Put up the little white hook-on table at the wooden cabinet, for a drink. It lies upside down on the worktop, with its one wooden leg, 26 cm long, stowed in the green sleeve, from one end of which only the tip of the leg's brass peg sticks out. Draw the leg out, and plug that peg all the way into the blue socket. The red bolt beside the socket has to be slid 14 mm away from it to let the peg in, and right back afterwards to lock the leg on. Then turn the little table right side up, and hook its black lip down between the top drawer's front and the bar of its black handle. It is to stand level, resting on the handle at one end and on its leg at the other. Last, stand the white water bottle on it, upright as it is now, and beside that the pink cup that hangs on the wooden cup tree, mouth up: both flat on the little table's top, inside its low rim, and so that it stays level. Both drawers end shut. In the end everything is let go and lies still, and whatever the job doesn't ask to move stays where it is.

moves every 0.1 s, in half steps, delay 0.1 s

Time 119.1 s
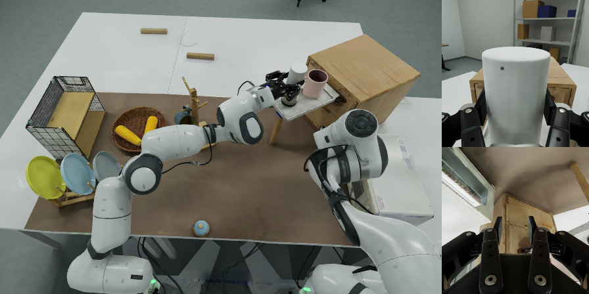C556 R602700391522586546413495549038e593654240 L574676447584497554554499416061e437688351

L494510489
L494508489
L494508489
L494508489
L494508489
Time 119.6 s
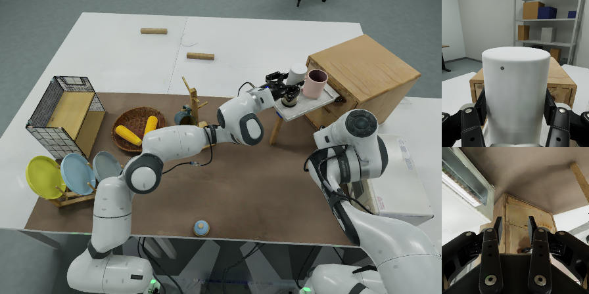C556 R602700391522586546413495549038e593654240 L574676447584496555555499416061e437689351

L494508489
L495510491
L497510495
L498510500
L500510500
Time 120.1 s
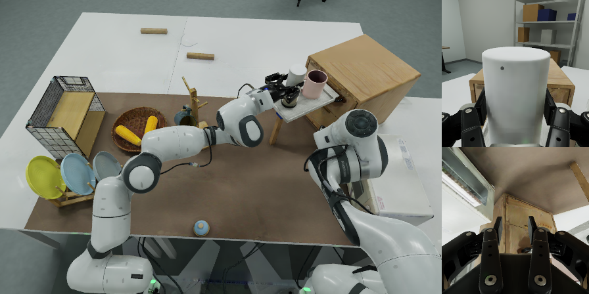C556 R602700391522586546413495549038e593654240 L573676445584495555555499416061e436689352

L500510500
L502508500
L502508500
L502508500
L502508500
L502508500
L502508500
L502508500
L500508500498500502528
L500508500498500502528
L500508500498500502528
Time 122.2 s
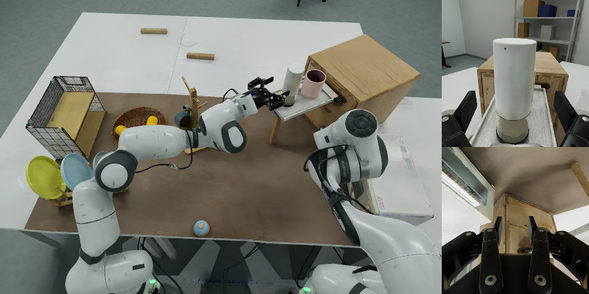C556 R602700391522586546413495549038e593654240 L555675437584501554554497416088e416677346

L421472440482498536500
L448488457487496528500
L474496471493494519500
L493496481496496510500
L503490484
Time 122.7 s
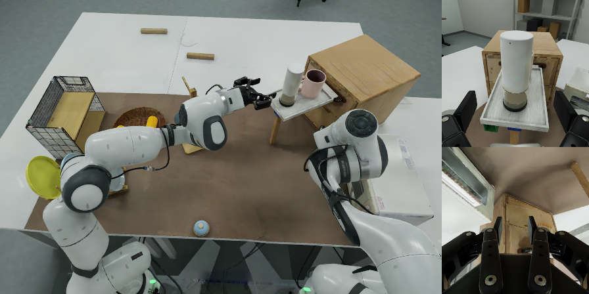C556 R602700391522586546413495549038e593654240 L544673430583519553555498416088e408662331

L504484488
L503480492
L503478494
L503482494
L502486498
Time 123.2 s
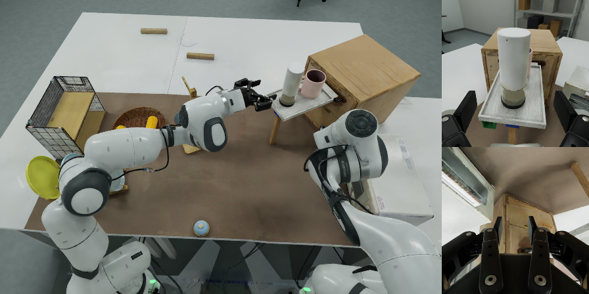C556 R602700391522586546413495549038e593654240 L545673429582519554555498416088e408660329

L502490500
L499494504
L499496504
L499498504
hold
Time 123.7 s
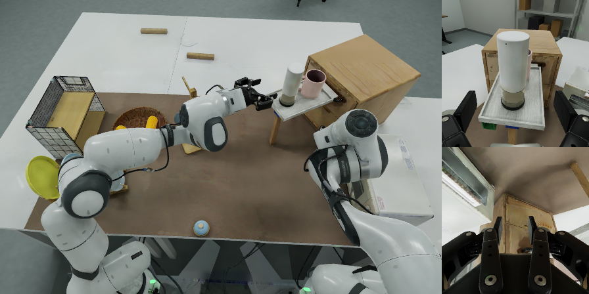C556 R602700391522586546413495549038e593654240 L545671429582519554555499417088e409660327

hold
hold
hold
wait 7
L504498499
L504498499
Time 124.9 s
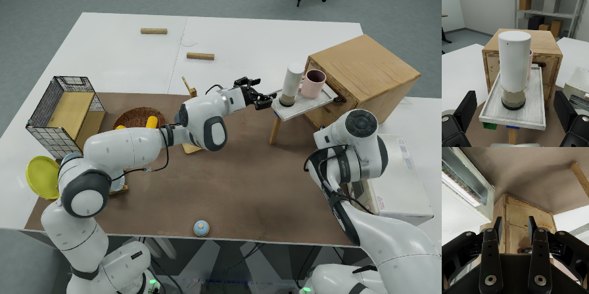C556 R602700391522586546413495549038e593654240 L544672429582519554555498417088e409660328

L504498499
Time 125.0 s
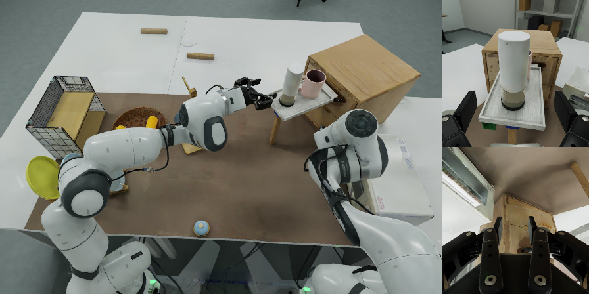C556 R602700391522586546413495549038e593654240 L545671429582519554555498417088e409660328

done
